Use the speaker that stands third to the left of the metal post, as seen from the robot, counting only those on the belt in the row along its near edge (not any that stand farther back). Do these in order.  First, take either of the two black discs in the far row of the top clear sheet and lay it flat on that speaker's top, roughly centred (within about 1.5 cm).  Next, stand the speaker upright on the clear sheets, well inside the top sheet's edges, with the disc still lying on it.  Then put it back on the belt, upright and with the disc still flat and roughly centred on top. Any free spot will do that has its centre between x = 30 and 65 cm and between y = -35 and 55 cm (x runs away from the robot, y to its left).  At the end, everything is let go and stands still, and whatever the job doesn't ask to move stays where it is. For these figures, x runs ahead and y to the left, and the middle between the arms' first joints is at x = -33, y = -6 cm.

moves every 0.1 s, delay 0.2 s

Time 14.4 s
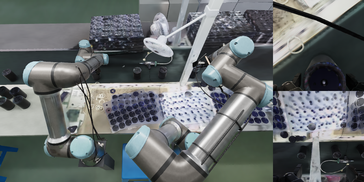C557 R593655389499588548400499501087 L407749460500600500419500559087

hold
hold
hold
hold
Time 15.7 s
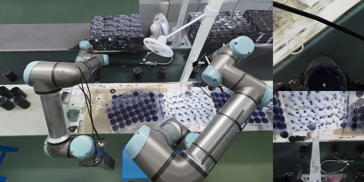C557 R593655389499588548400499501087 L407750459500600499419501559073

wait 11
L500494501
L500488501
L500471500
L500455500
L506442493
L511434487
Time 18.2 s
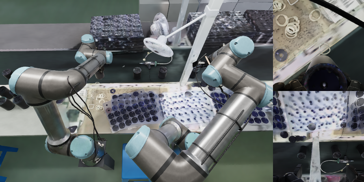C557 R593655389499588548400499501087 L424727442500600499419500559073

L572501413
L572501413
L572502412
L572502412
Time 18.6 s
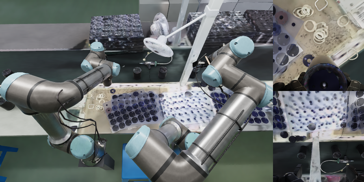C557 R593655389499588548400499501087 L442726423500600500419500559073

L572502412
L572502412
L568507417
L565512421
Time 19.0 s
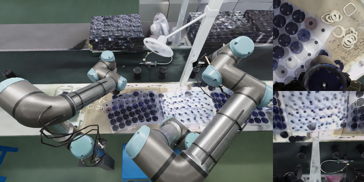C557 R593655389499588548400499501087 L461726403500600500419500559073

L552524435
L541534448
L527537465
L516537479
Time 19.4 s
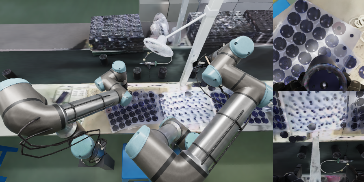C557 R593655389499588548400499501087 L477729385500600500419500559073

L508531488
L503524494
L501516496
L500510498
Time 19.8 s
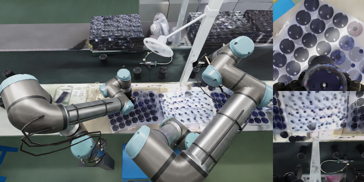C557 R593655389499588548400499501087 L483737379501600500419501559073

L499506498
L499504499
L499503499
L499503499
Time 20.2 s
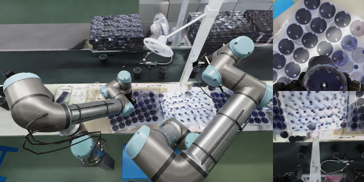C557 R593655389499588548400499501087 L483739379501600500419501559073

L499502499
hold
hold
hold
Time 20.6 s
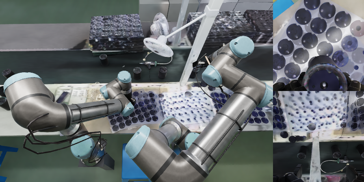C557 R593655389499588548400499501087 L483740378500600500419500559073

hold
L500500500500500500515
L500500500501500500515
L500500500501500500515
L500500500501500500515
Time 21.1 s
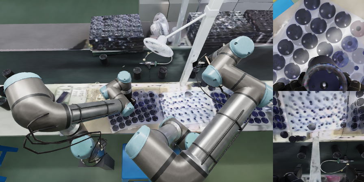C557 R593655389499588548400499501087 L483740378500600499419500559073

L500499501500500500515
hold
hold
hold
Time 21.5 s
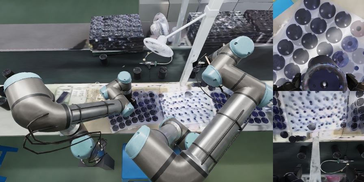C557 R593655389499588548400499501087 L483740378500600500419500559087

hold
hold
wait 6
L500500500501500500460
L500500500501500500460
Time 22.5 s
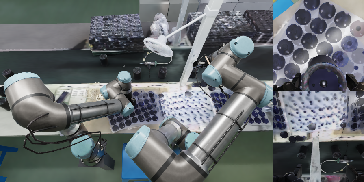C557 R593655389499588548400499501087 L483740378500600499419500559087

L500500500501500500460
hold
L500499500500500500460
L500499500500500500460
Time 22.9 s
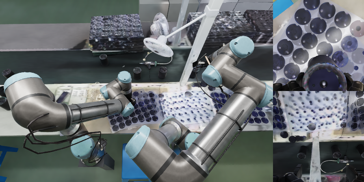C557 R593655389499588548400499501087 L483740378500600500419500559075

L500499500500500500460
L500500500500500500460
hold
hold
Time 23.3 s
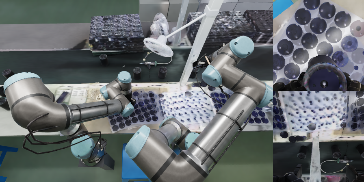C557 R593655389499588548400499501087 L483740378500600500419500559073

L500494500
L500488500
L500475502
L500463503
L496460517
L491460530
L484470553
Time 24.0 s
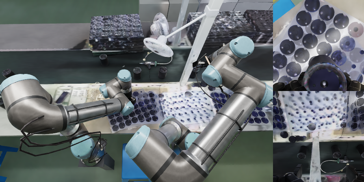C557 R593655389499588548400499501087 L483735379500600500419500559073

L478479572
L473488587
L470494596
L468498601
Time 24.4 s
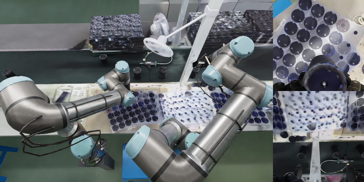C557 R593655389499588548400499501087 L479727389500600500419500559073

L467500603
L466501604
L466501605
L466502605
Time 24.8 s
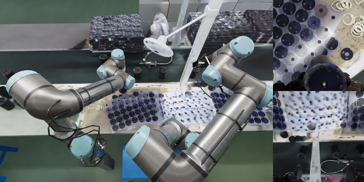C557 R593655389499588548400499501087 L471726412500600500419500559073

L466502605
L468510599
L470517594
L475533577
